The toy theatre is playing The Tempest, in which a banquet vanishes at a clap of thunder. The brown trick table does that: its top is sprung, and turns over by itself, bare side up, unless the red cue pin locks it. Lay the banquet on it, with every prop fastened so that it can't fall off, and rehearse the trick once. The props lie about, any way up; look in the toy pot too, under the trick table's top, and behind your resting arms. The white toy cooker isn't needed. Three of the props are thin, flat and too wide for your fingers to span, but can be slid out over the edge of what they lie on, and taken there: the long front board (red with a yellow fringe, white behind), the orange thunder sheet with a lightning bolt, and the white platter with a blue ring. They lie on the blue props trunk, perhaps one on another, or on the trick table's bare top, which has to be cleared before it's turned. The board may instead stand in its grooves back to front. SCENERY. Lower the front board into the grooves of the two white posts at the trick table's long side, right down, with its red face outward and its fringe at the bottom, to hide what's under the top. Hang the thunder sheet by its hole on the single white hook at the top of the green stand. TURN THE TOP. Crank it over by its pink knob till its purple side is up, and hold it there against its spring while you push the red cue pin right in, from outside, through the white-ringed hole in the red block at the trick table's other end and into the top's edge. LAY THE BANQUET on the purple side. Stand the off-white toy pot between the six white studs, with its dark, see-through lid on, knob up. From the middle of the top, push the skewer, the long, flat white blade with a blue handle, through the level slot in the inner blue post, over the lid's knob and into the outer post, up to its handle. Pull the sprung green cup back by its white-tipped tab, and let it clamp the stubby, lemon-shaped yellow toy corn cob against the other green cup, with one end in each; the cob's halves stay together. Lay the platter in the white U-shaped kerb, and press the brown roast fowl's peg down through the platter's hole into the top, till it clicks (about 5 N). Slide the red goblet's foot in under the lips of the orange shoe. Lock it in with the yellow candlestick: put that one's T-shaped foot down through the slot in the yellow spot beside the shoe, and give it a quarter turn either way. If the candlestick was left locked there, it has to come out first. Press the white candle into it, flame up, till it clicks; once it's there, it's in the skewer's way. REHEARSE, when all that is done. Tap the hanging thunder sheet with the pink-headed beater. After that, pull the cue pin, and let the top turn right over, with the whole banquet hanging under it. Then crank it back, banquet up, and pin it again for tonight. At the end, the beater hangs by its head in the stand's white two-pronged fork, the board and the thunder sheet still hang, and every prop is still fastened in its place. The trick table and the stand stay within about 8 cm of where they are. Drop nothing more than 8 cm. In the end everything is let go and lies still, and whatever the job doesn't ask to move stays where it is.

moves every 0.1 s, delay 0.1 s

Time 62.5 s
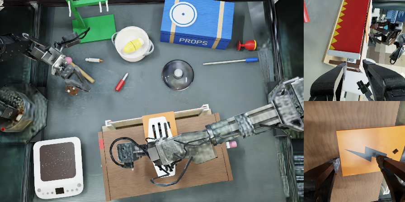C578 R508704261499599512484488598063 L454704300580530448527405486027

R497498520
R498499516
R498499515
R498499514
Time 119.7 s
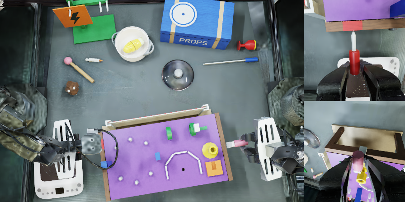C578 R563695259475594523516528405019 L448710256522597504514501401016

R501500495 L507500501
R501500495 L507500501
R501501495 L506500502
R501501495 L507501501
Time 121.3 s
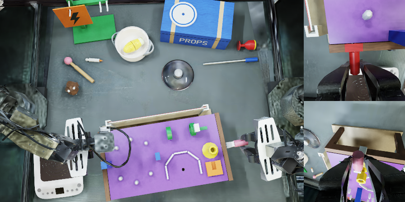C578 R563695259475594523516528405019 L455710258522597504514501401016

R501501495
R501500495
R501501497
R500501499
R500500501
R500501504
R500500503499500500514
R501501502499500500513
R501501502500500500509
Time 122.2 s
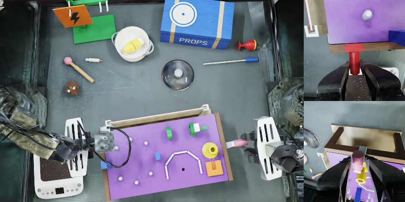C578 R562695259475594522516526405026 L455710258522597504514501401016

R501501503
R501500503
R501500503
R502501502
R501500502
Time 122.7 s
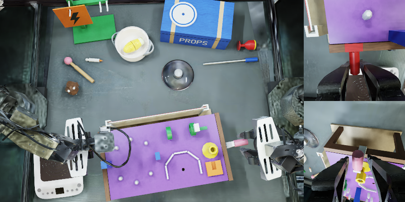C578 R562696259475594522517527405031 L455710258522597504514501401016

hold
hold
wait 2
R508492501 L501500500500500500517
R515485501 L501500500500500500517
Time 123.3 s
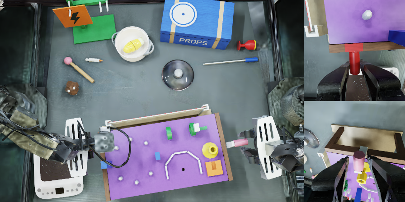C578 R563695260475594522516527405031 L455710258522597504514501401017

R521481502 L501500500500500500513
R522479501
R509482492493504502510 L497494500
R497486482487508505510 L496488500
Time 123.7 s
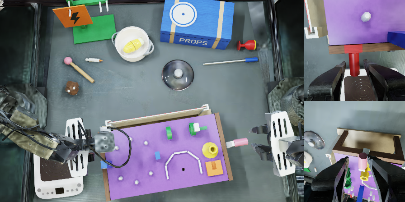C578 R569689262475594522515527405033 L456710258522597504514501401031

R489488477483511507506 L494478499
R487489477481512507500 L494470497
R488490480483511506500 L500476510499499501520
R490492483485510504500 L507484523498497502520
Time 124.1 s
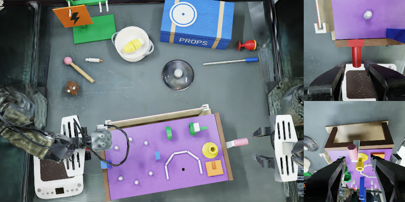C578 R567686256470595508501509400041 L454704259521598505515502401036

R492493484487509504500 L512489534498494502511
R492494485487509503500 L514494538498493503500
R492494486487509503500 L514498537498494503500
R492495487487509502500 L514500537498494503500
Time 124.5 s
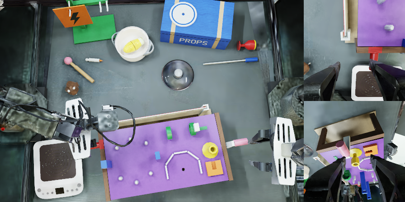C578 R564685252467594498489494401041 L458701271518598505520501402051

R493496487487510502500 L514503537498494504500
R494497488487510502500 L515504537498494503500
R494498488487509502500 L514505536498493503500
R494498489487510501500 L514505536498494503500
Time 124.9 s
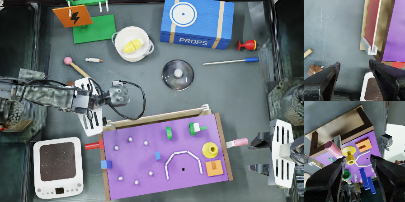C578 R562684248464592488478479405041 L463702285514599504527500404051

R494498490487510500500 L515506536498494504500
R495498490488510500500 L515505536498494503500
R494497490488510501500 L514506536498494503500
R495498490488510500500 L515506535498494503500
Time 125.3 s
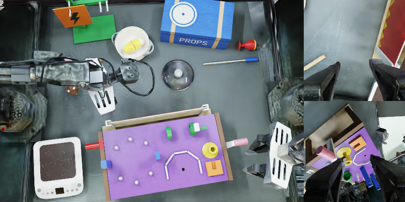C578 R560683245461590480467466412041 L467705298509600504534500406051

R494497491487510500500 L514507535498494503500
R494497492487510500500 L515507536498494503500
R494497492487511500500 L514508536498494503500
R494497492487510500500 L514508536498494503500
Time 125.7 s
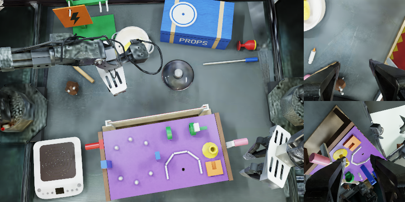C578 R558682243458586472457454422041 L472708311505600502541500409051

R494497492487510500500 L515507535498494502500
R494497493487511499500 L515508535498495502500
R494496493487510499500 L514508535498495502500
R494496494487510499500 L514509535498495503500
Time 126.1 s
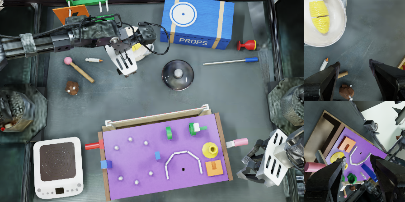C578 R557681242455582466449445435041 L477712325501600501547500412051

R493495494486511499500 L514509535498494503500
R493495494486511499500 L514509535499494502500
R493496495487511499500 L514511534499495502500
R493495496487510499500 L514513533499495502500
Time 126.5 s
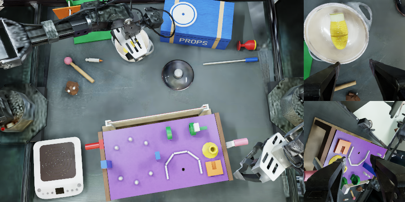C578 R555680241451578461441437450041 L481717338496600499554501416051

R494495495487510499500 L514514533499495502500
R492495497484513499500 L509507521499497500500
R491494496482514499500 L505499508
R489493498481515499500 L504493500
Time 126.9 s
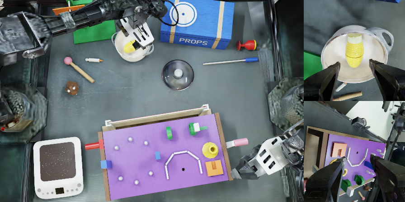C578 R552679240445571455434431471041 L484723348493600497558502419051

R489493499481515498500 L503492498
R490493501481515498500 L503493498
R490493502481515498500 L503494498
R490493503480516498500 L502494498
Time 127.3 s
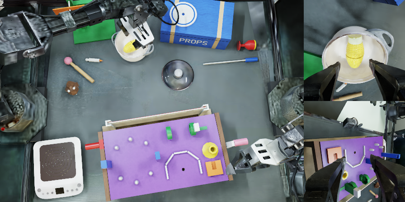C578 R549677241440564452429429495041 L484723348493600497558501418051

R489494504480516498500 L502494499
R489495505481515498500 L502495500
R490494506481515499500 L501495500
R490494508480516499500 L501496500
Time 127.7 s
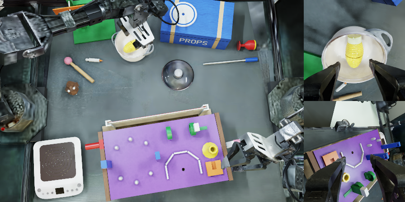C578 R546676243433555451429433522041 L484723348494600497558501418051

R490495509480515498500 L501497500
R490495510481515498500
R490496512481516498500
R491497513481516499500
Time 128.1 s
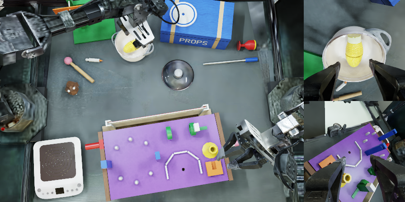C578 R543675246425547453433443549041 L485722348494600497558501418051

R491497514481515500500
R491499516481515500500
R491500517481516499500
R492501519481516499500
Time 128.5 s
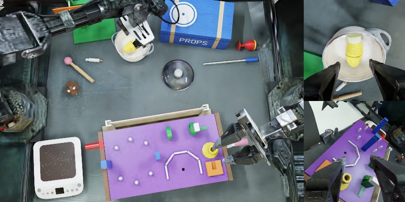C578 R541675251418539458443457570041 L485722348494600497558501418051

R493502520481516499500
R494505521481516498500
R494506523482517498500
R496513524484516498500
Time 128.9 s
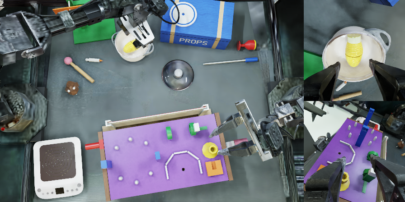C578 R539677258412534466457475587041 L485722348495600497558501418051

R498516522486515497500
R498515518489512497500
R498515514492510497500
R499515512494508497500
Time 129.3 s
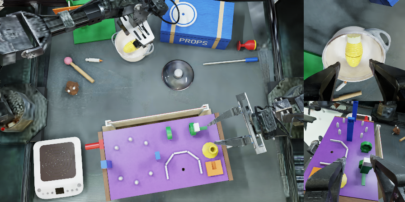C578 R539682265409532475471490595041 L485722348495600497558501418051

R499513510495507498500
R499512508496505498500
R499509507496505498500
R498508507497505498500
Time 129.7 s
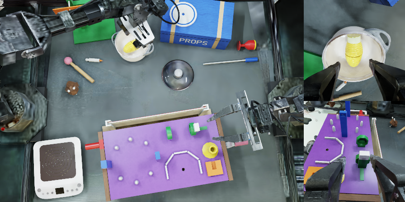C578 R539686268408533480477497597041 L485722348495600497558501418051

R499509506497504498500
R499509506497504498500
R499507506498503499500
R498504504
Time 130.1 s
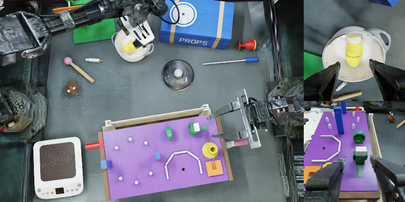C578 R540688270408535482481500598041 L485722348495600497558501418051

R498503502
R498502501
R498502500
R498502500
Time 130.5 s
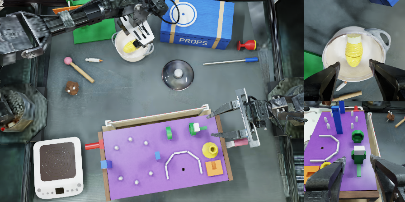C578 R539689271408535483482501598041 L485722348495600497558501418051

hold
hold
hold
hold
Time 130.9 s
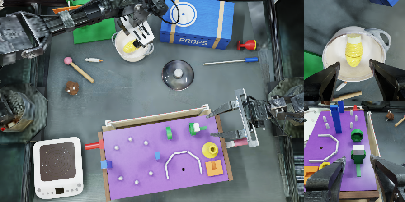C578 R539689271408535483482501598041 L485722348495600497558501418051

hold
L499509499500501500500
L498516499500502501500
L496520498500503501500
L495523496499503502500
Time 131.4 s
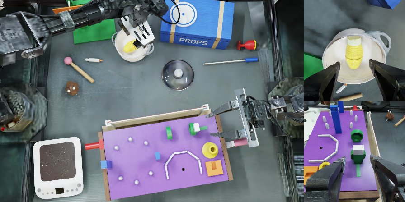C578 R539689271408535483483501598041 L485723348496600498557501418051

L495523496498502502500
L495521496498502503500
L495520496498501503500
L495520496499501503500
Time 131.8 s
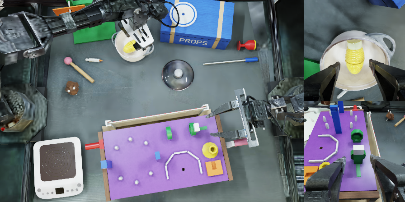C578 R539689271408535483483501598041 L485727348496600498555501417051

L495519496
L496519496
L496516495498501502500
L495514496498500503500
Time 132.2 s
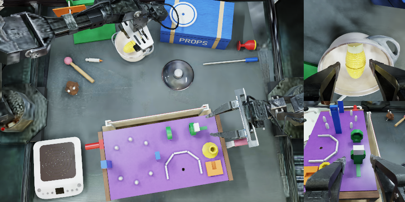C578 R539689271408535483483501598041 L485730348496600499555501416051

L495511496498500503500
L495510496
L495510496
L496510497
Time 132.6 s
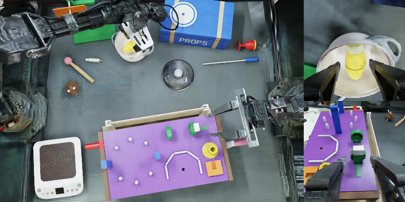C578 R539689271408535483483501598041 L485730348496600498555501416051

L497507497
L498505498
L499503498
L499501498
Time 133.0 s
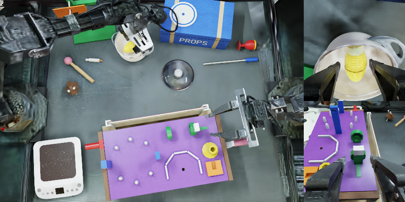C578 R539689271408535483483501598041 L484733347494600497555501416051

hold
hold
hold
hold
L501499500500500499460
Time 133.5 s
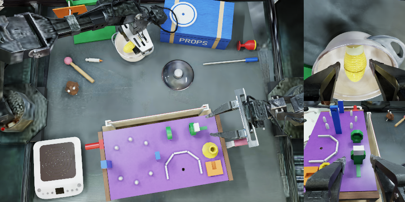C578 R539689271408535483483501598041 L484733347494600497555501416051

L500500500500500500460
L500500501500500500463
L500499501500500499463
L500499501500500499463
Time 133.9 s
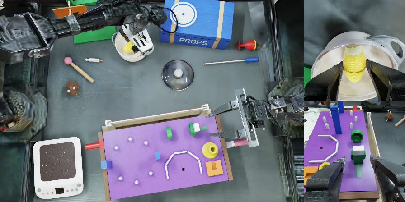C578 R539689271408535483483501598041 L484733347494600497555501416038

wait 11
R492503500 L501484500501501500490
R485506499 L501470499
R480506500 L504457495500507499490
R480506501501501501500 L510450492500513496490
